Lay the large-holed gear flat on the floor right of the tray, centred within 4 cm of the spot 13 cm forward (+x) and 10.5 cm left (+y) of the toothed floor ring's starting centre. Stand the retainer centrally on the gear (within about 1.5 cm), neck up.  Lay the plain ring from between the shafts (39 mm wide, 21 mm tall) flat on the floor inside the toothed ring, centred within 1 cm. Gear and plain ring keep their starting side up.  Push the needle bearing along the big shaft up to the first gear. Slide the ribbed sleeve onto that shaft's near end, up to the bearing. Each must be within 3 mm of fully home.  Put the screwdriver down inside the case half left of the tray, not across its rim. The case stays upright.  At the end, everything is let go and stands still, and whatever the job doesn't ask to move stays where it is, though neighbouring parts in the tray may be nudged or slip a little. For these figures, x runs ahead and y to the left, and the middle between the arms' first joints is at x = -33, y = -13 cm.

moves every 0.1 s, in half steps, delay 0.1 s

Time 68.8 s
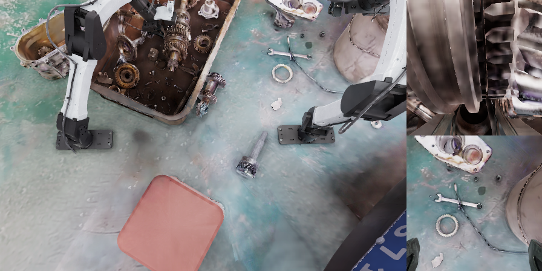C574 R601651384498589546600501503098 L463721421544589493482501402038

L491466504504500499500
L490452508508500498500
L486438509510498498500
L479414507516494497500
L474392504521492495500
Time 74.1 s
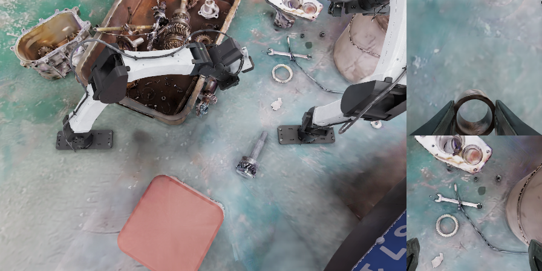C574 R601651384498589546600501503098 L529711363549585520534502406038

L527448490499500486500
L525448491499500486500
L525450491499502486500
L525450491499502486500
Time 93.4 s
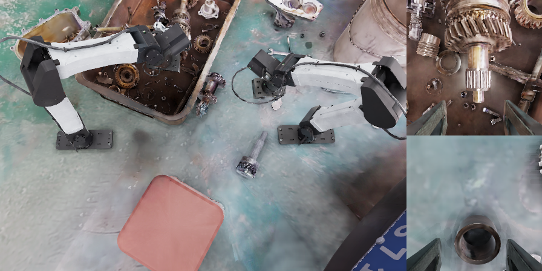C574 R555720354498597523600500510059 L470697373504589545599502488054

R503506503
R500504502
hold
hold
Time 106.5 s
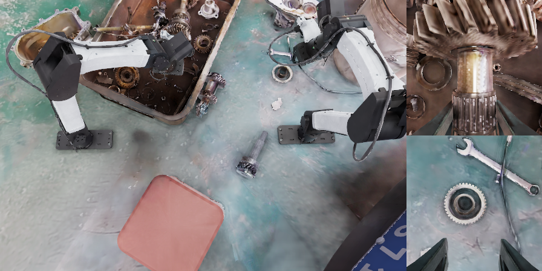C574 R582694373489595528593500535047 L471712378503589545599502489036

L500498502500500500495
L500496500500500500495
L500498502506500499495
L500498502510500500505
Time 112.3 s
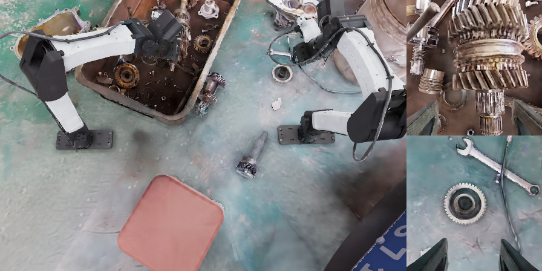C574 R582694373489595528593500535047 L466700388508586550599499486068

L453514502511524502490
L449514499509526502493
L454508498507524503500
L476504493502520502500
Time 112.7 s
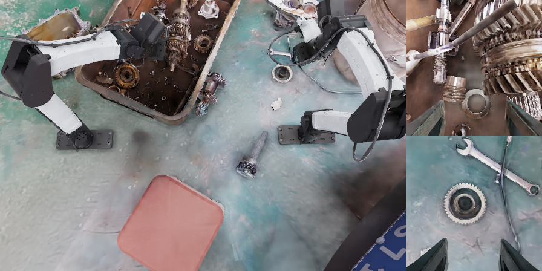C574 R582694373489595528593500535047 L456702390512581557597501478056

L482506492502520500493
L484506493502518498495
L480506492502516498500
L484502493502514498500
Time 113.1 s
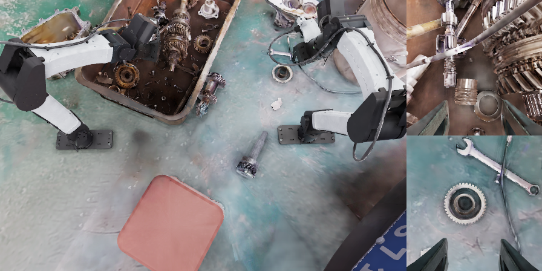C574 R582694373489595528593500535047 L453703391515580558596502473050

L488504490502514498500
L488504492502514498500
L486504491502514498500
L492502490500512498500
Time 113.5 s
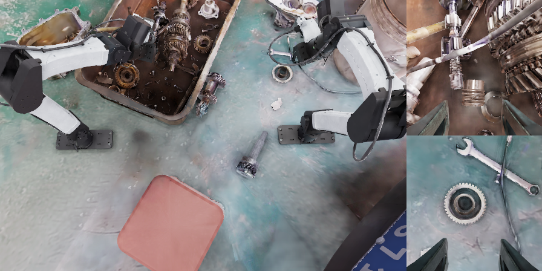C574 R582694373489595528593500535047 L451704392518578560595502469050

L497500488498510498500
L502498489497508497500
L502498489497508497500
L502498489499506496500
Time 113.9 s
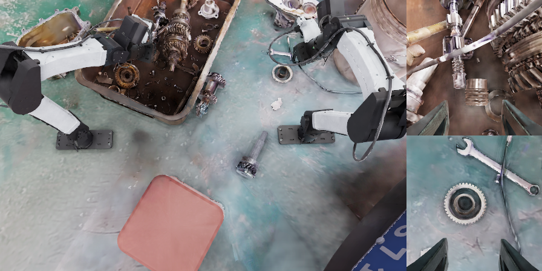C574 R582694373489595528593500535047 L450704392518578560594503467050

L502498489499506496500
L502498491
L503500495
hold
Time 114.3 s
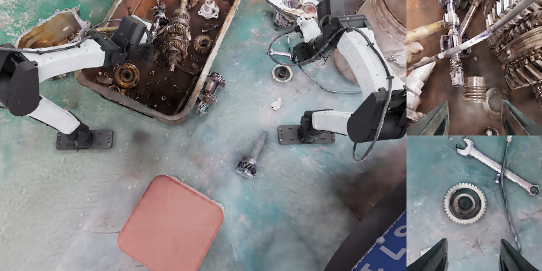C574 R582694373489595528593500535047 L450704391521578559594501465050

hold
hold
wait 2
L499516506
L500532510500496500500
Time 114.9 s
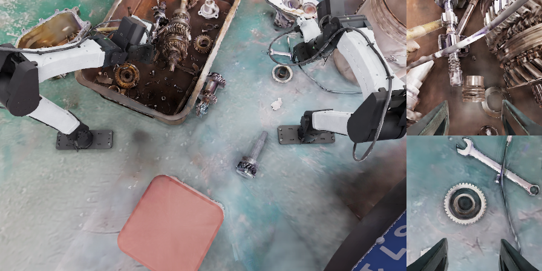C574 R582694373489595528593500535047 L450704391522578559594500465050

L499552513497494503500
L498570511493494506500
L495566507493494506500
L495558503495494505500
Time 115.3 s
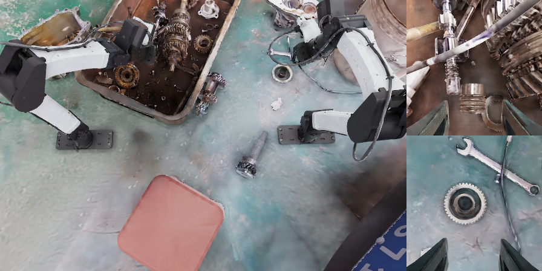C574 R582694373489595528593500535047 L451708393523576560594500465050

L495548505495494505500
L495544503495494505500
L492544502495494505500
L492540502497494505500
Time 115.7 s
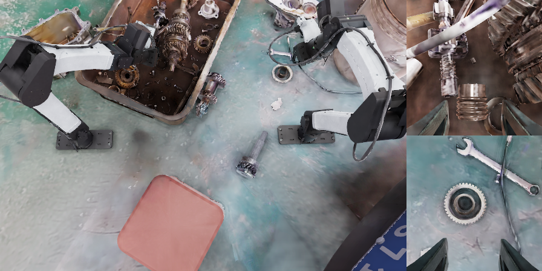C574 R582694373489595528593500535047 L452713394522577560594500466050

L492540502495494505500
L490536502495494505500
L492536502495494505500
L492536502497496505500
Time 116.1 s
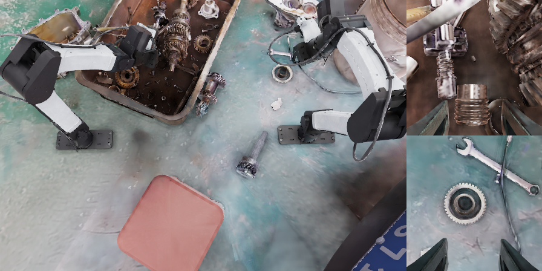C574 R582694373489595528593500535047 L452716394522577560594500466050

L492536502495496505500
L491532498495496505500
L492526500495496505500
L494522499497496505500
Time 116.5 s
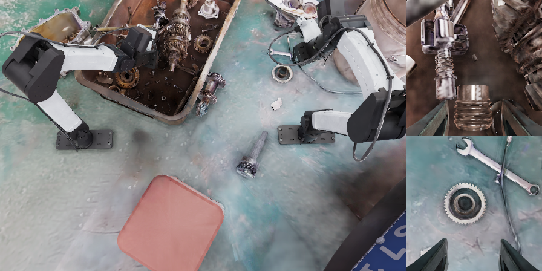C574 R582694373489595528593500535047 L452718395522577560594500466050

L494522499497496505500
L494522499495496505500
L494522499495496505500
L494516499
L496506501
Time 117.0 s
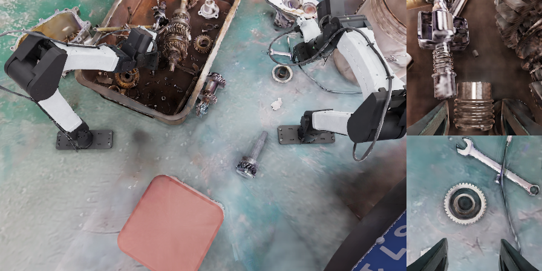C574 R582694373489595528593500535047 L451720394521578559594500466050

hold
hold
L500500502500500500492
L500500502500500500492
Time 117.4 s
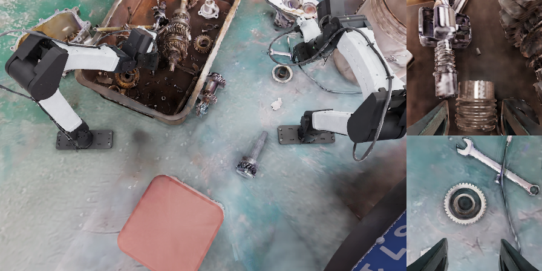C574 R582694373489595528593500535047 L451721394519578559595501468048

L502498502500500500484
L502498502502500500484
L502496502502500500484
L502498502502500500492
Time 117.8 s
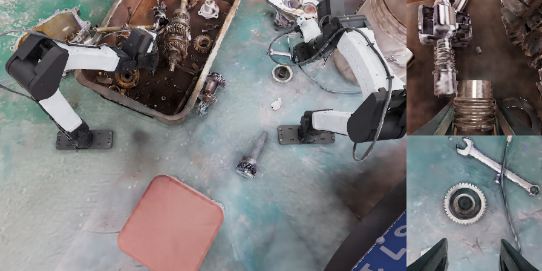C574 R582694373489595528593500535047 L451721394519579559595501468037

L502498502502500500492
L502486498502500500492
L500472492
L502460473504496499490
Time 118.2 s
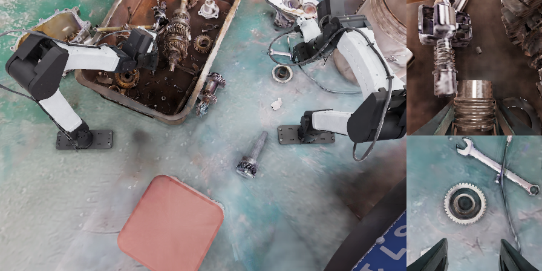C574 R582694373489595528593500535047 L450721394519579559595501468036

L507448458507492496490
L517446439515488493490
L520456424517484492490
L511472430513482495490
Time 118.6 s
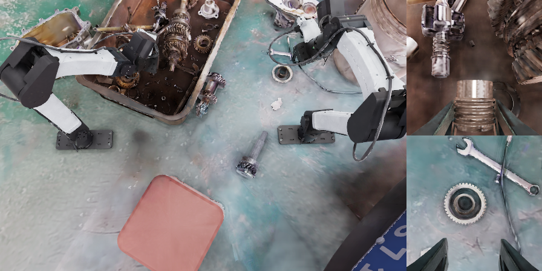C574 R582694373489595528593500535047 L452716387517577561596503471036

L508476433513478495490
L507474429517476492490
L508472433516478490490
L515472435516478490490
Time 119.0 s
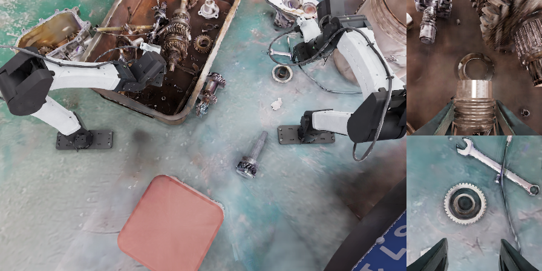C574 R582694373489595528593500535047 L456714374512575566597505477036

L520474440516476490490
L525474456516480488490
L540472477513484485490
L544476486512488487490
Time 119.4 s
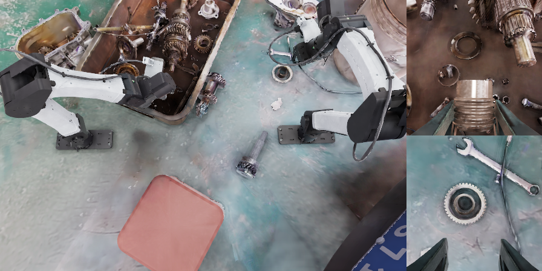C574 R582694373489595528593500535047 L459713364507571570599506484036

L546482484509492492490
L534484488507494494490
L532486495507496492490
L531484500505498493490
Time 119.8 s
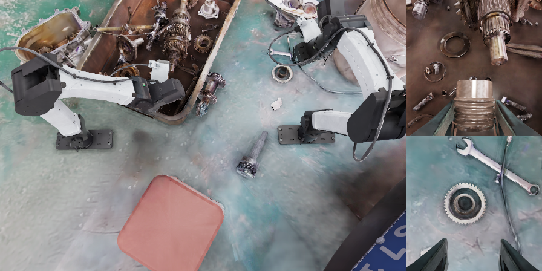C574 R582694373489595528593500535047 L464712362505569572599504488036

L530486498505500495490
L526486496
L521488502
L518488506
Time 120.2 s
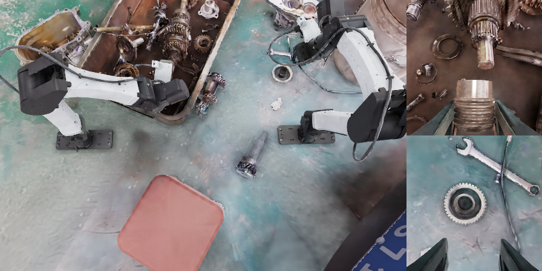C574 R582694373489595528593500535047 L467712362506569572599503489036

L516488507
L513488512
L511488514
L511488512
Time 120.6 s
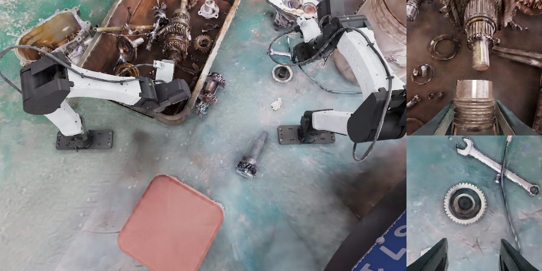C574 R582694373489595528593500535047 L468713363506569572599502489036

L508488510
L508488509
L508488507
L508488507
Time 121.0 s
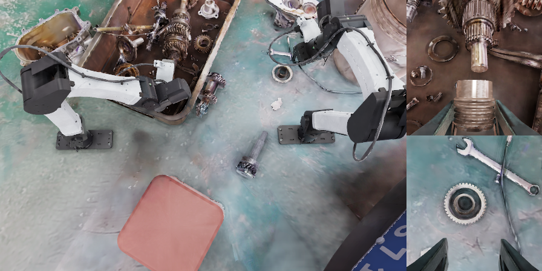C574 R582694373489595528593500535047 L469713363506568573599502489036

L508488507
L508488507
L503492505
L501494504
hold
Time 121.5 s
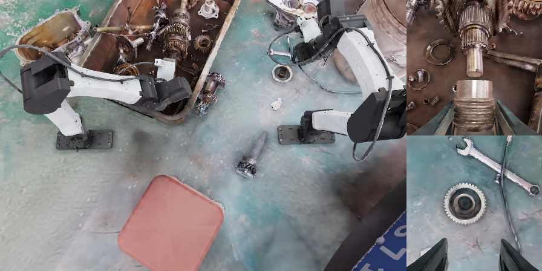C574 R582694373489595528593500535047 L470712364507568573599502488036

hold
hold
L501498506
L503498514500498500490
L502502520
